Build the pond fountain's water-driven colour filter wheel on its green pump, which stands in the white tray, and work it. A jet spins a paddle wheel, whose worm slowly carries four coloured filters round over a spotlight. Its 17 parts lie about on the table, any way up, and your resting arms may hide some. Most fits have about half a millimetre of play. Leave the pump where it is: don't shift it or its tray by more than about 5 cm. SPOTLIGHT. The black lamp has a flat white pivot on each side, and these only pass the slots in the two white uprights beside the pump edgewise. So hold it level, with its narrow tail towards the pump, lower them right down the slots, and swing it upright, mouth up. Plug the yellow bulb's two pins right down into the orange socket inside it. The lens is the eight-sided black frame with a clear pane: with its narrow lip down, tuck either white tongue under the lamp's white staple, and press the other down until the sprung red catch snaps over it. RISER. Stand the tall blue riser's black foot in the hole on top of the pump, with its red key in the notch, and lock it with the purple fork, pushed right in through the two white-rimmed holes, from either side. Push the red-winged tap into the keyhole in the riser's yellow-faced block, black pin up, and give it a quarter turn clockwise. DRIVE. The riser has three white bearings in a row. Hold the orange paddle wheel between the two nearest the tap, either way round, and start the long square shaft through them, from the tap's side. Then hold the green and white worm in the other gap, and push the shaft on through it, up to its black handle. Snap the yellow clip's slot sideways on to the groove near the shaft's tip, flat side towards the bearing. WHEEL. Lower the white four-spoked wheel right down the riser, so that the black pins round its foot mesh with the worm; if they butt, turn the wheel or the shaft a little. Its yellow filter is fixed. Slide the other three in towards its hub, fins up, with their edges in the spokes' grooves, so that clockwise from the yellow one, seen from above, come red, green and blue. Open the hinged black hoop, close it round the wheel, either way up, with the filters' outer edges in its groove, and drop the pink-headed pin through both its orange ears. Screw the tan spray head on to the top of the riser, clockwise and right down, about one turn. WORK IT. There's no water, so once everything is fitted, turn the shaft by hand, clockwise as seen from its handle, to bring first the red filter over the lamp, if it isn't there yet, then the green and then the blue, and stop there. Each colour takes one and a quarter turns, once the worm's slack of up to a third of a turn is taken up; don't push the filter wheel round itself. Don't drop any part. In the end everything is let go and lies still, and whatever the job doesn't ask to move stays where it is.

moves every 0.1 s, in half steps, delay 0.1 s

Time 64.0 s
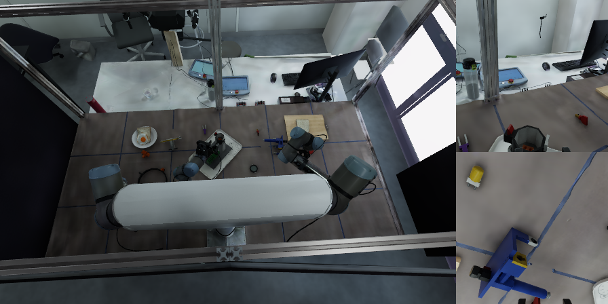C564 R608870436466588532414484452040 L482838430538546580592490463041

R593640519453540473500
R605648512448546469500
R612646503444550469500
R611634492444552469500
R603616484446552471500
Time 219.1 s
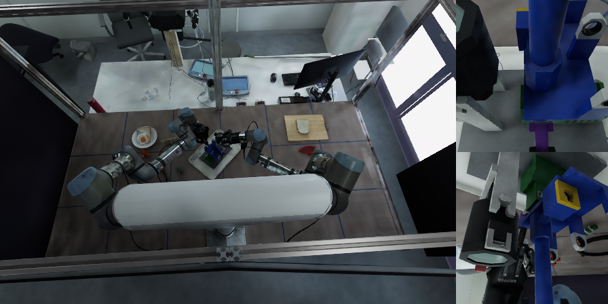C564 R486850440414549513485500401035 L465888453538587470438501422013

hold
hold
L498502500
L498502502500498500490
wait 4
L500500498
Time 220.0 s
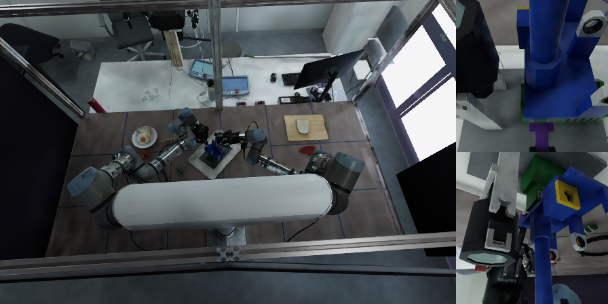C564 R486850440414549513485500401035 L464888453539587470438501421013

L502500496
L502500496
L504500494
L506500494
L508500492
L509502490
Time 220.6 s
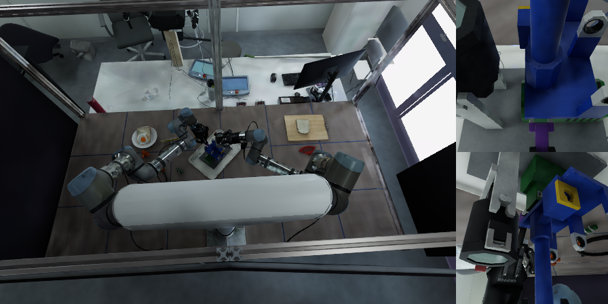C564 R486850440414549513485500401035 L465888453539588471439501421013

L511502491
L511502491
L511502491
L511502489
L511500489
L511500489
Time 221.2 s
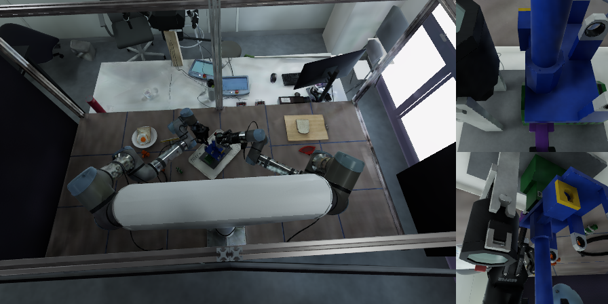C564 R486850440414549513485500401035 L465888452539588471439501421013

L511500489
L511500491
L511502491
L511502491
L511502491
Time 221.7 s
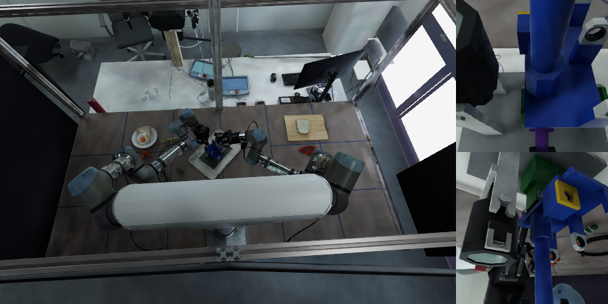C564 R486850440414549513485500401035 L466888452539588471439501421013

L511500491
L513500489
L513500489
L513500489
L511500489
L511502491
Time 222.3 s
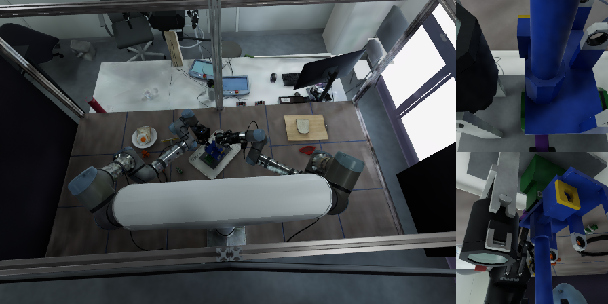C564 R486850440414549513485500401035 L468888451539588471439501421013

L511502491
L511502491
L509500490
L511500491
L511500491
L509500490
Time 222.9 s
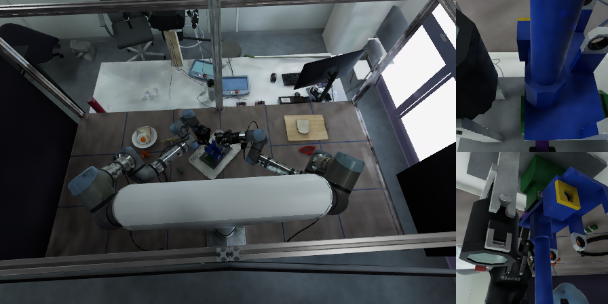C564 R486850440414549513485500401035 L468888450539588471439501421013

L508500492
L508500492
L508500492
L508500492
L508500492
L506500492
L506500492
L506500494
L506500494
L504500494
L504500494
L504500494
L506500494
L506500492
L506502492
L506502492
L509502490
L509500490
L506500492
L506500492
L506500492
L506502492
L506502492
L506502492
L506500492
L506500492
L506500492500502498514
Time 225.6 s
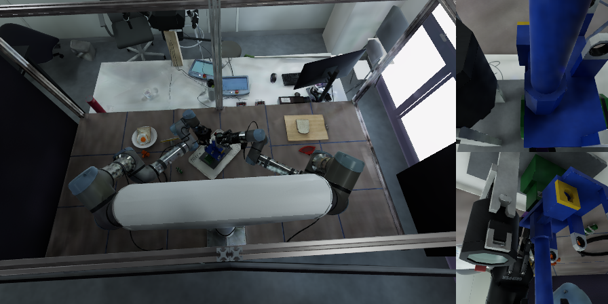C564 R486850440414549513485500401035 L469888449538588471439501421013

L506500492500502498512
L506500492500502498512
L506502492500502500512
L506502492500502500511
L504502494
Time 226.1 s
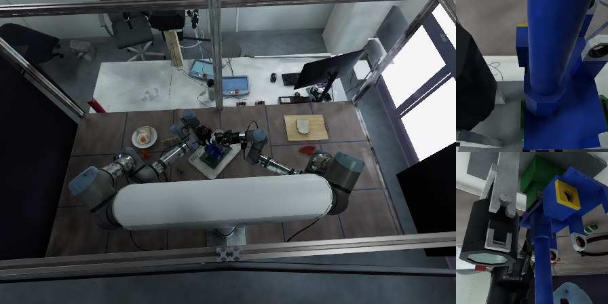C564 R486850440414549513485500401035 L470888449539588471438501421025

L504502494
L502502496
hold
hold
hold
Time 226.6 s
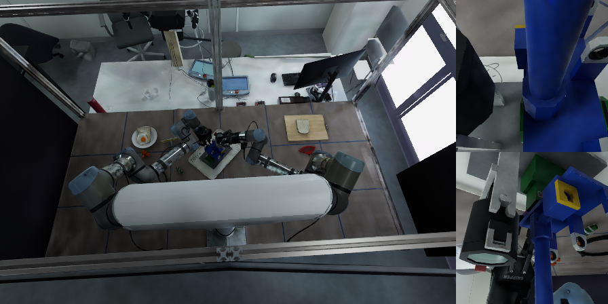C564 R486850440414549513485500401035 L470888448538588471438501422025

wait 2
L492478506
L483456513
L475418519
L468384526
L475398523
L477426519
L485456513
